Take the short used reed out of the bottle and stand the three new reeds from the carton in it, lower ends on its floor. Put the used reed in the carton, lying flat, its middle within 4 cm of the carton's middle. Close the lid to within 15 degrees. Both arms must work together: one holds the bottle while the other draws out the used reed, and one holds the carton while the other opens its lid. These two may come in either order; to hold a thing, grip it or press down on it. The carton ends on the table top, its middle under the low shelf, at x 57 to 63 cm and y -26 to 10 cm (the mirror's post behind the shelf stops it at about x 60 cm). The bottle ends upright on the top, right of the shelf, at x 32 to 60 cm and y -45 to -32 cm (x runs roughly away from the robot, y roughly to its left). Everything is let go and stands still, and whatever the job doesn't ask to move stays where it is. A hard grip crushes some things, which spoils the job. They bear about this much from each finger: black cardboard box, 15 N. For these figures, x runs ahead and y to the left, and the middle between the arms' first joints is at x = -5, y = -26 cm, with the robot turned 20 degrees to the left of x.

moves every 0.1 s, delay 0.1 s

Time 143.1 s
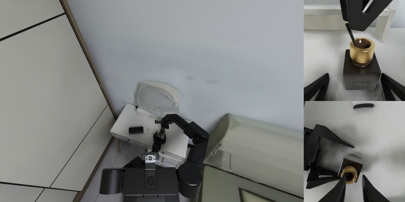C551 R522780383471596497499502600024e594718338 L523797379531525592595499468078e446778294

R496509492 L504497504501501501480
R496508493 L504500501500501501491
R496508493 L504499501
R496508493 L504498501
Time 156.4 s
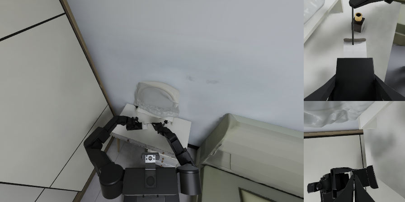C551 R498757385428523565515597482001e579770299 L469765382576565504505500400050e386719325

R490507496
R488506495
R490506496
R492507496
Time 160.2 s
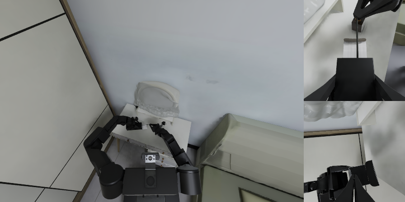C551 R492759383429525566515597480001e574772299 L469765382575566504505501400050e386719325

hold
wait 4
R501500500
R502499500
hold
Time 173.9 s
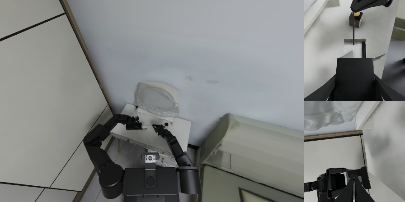C551 R500763384428519567508598481001e577773292 L468764382570571500502498400050e387713329

R505506500 L499475501
R504505499 L498476499
R504504499 L495478499
R501490496496502500499 L493486500
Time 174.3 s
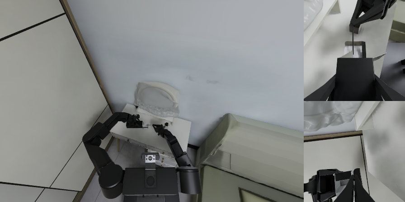C551 R500763384428519567508598480001e577773292 L470756382571570499501498400050e387709330

R499475494492502500499 L493493500
R493462495 L495497499
R487457497502500503499e476503513 L495497499
R486475493495502501499e468506510 L495497499
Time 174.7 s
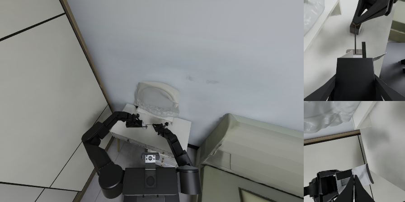C551 R500759383430528566509595470001e574773295 L470754382571571500502498400050e386708329

R478478493495502503499 L495497499
R478479495496501503499 L495497500
R478486497494501502499 L498498500
R475491498494501502499
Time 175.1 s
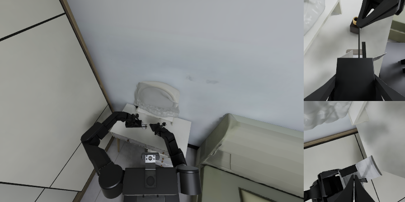C551 R492755381432535564508591459001e561775299 L469754382571571500502498400050e386707329

R468491499494501503499
R466495500492501502499e455498508
R465498500491501502499
R467498502492502501499
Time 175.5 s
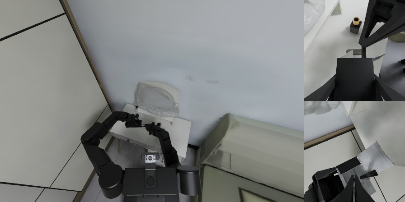C551 R480754379432541561506586449001e546775302 L469753382571571500502499400050e385707329

R481500502495502500499
R493499502
R498499500500500500514 L504499499
R499499500500500500510 L503499499
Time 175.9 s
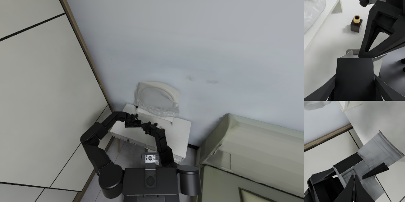C551 R474754380434545560504582443002e536774303 L468754382570571501503499400050e385707328

R498499500500499500507 L502499499
L502499500
L502499500
L502499500
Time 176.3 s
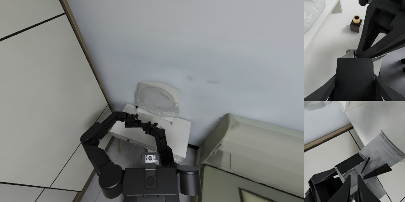C551 R474753380434545560504582444011e536774303 L468754382570571501503498400050e385707328

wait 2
R504499499501500501500
R509497498502500501500
R517499498508498501500
R524499499515496502500e553506491
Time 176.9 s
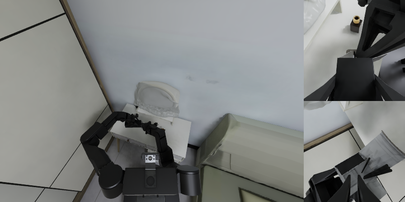C551 R474752381432542560503584445011e539774303 L468754382571571501503498400050e385707328

R529505496516496500500e561506487
R528514493514496498500
R521514490514495499506 L499501500
R520515490514496499506
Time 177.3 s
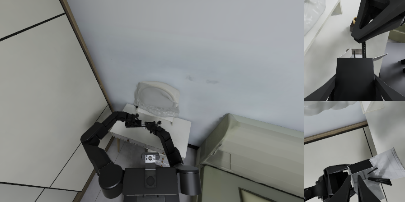C551 R482750382427525564502594465011e556775301 L469753382571571501502498400050e385707329

R514517491506498499500
R511522492504498498511
R509516493509497500511
R512523493506498498506e516503480
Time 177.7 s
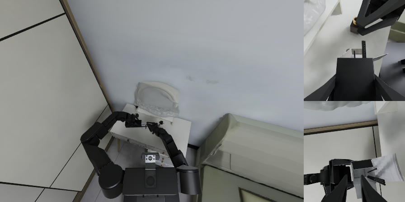C551 R487749381423508563499599487023e567775296 L469753382571571501502498400050e385707329

R509527494502499498500
R504520495502499500500
R504519496503499499500
R504521496503499498500
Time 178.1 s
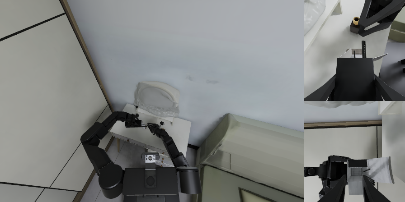C551 R488752380421501562498600496025e569776292 L468753382571571501502498400050e385707329

R504525495502499498500
R504520495
R504518495497500497500
R504512495498500498500
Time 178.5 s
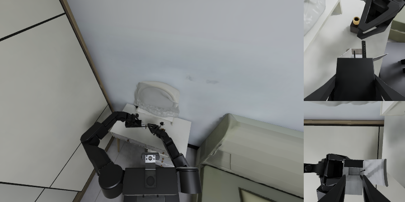C551 R488755380420498561498600501025e570776290 L468753382571571501502498400050e385707329

R504510495
R504510495
R504511495
R503508496
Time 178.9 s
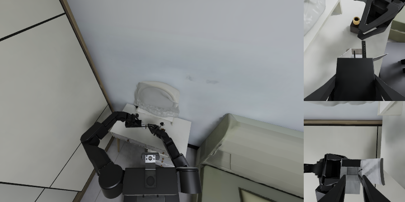C551 R489757379420499561499600500025e571776290 L468753382571571501502498400050e385707329

R501503497
hold
hold
R493501500
R485503500
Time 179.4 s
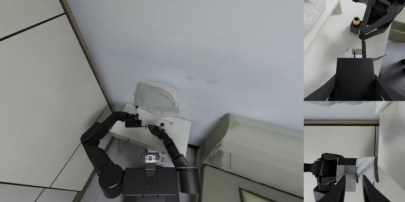C551 R489759379420501561500600499025e571776289 L468753382571571501502498400050e385707329

R479502501
R475501502
R481498502
R489496502
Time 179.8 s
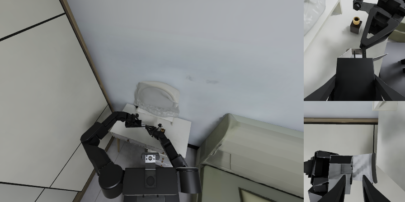C551 R483761378420502560501600498025e568777290 L468753382571571501502498400050e385707329

R496495503500500501490
R496495503500500501490
R496494503501500501495
R496494503
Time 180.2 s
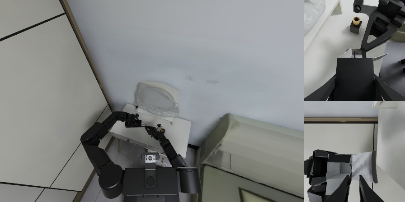C551 R482762378420502560501600498015e567777290 L468753382571571501502498400050e385707329

R496494503
R497495503
R498495503501500501485
R499497503501500500485
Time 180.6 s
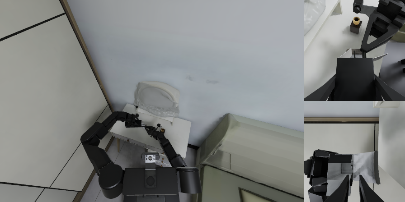C551 R481761378420501560500600498009e566777290 L468753382571571501502498400050e385707329

R500498501
hold
hold
hold
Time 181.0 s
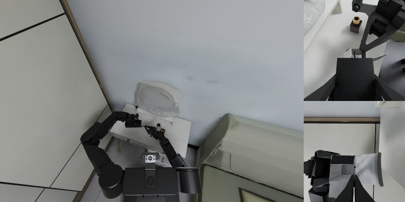C551 R481760378420501560500600499001e566777291 L468754382570571501502498400050e385707329

R504495501
R508491502
R520489504 L486500500
R530489504 L472500499
R539490507 L460504502
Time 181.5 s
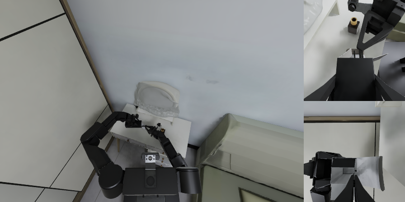C551 R483759379419502559500600498001e568777291 L468753380571570498499498400050e385707328

R538489506e519496493 L454508506501495501500
R529488503503499495499e520493500 L473511510500496492500
R524489501505498490499 L492517509499497484500
R521488500508495485499 L501522511498496482500
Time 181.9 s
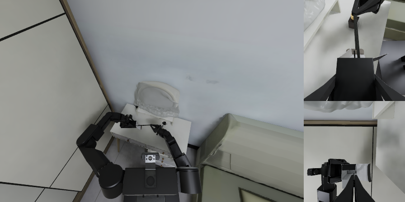C551 R495757381419505559505600498001e576774291 L456755381576565500499501400050e381709323

R516487499509494483499 L509519509498498481500
R513488498509494482499 L510516511499499480500
R512488497508493483499 L507516512499498480500
R513489497508493483499 L507516513497496479500
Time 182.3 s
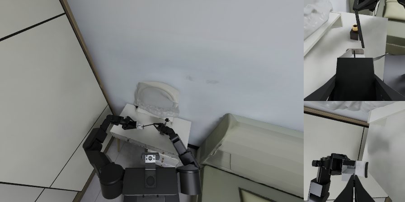C551 R501755382418517555526596508001e586768297 L458761383589546499498502400050e384722322

R514489498508494482499 L508516511498497479500
R513490497508494482499 L506509508498498487500e511505507
R512489497508493483499 L504502503497498495500e501491507
R512491497507493483499 L497506500499500504500
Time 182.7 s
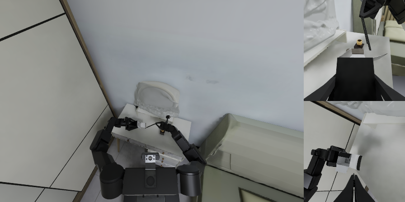C551 R507752382420535549550584522001e596757305 L462766386598519500501500400050e392732323

R513492498508494482499 L491500502
R513491498508494482499 L492500503
R514490497507493483499 L495500503
R514490498507493483499e514476510 L496500502e496487504
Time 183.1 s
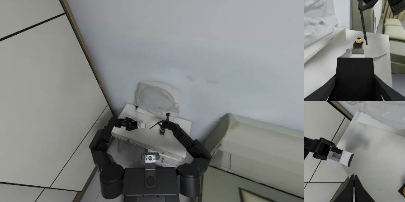C551 R512750382427550546567566534001e603746311 L462767386598521500500500400050e391730324

R515492499507494482499e512477509 L497501501e496486504
R512492498507494484499 L495503499
R513491498508493483499 L500500500
R515492499507494482499 L502500500
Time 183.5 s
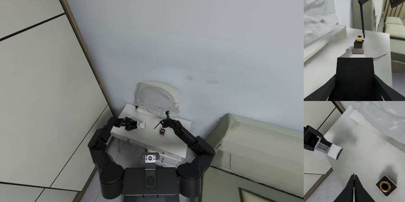C551 R517748383437563546577544546001e607737316 L460767387597523501501500400050e390727325

R515491499507494483499 L502500499
R512493498507493483499 Le499489505
R512497498506494482499 Le499488505
R507501497504495487499 L497501499
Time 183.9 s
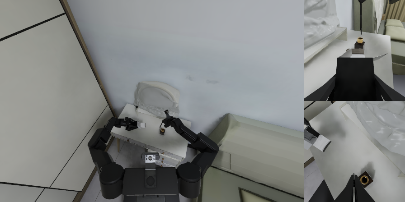C551 R523746383451573548581519556001e610727319 L461767387598521501501499400050e390726326

R503504497503497493499 L499498501
R503508496502498494499 L501497501
R503508496502497493499 L501497501
R503507497502497493499 L500498501
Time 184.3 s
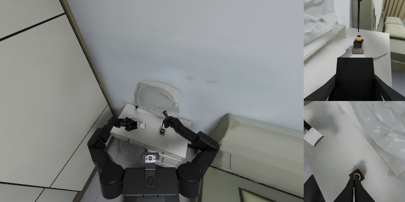C551 R524748384457576549580508559001e610724321 L460768386597523501501499400050e390725326

R504504499502499495499 Le499491504
R504502499 Le500492504
R503500498 L499502498
R503499499
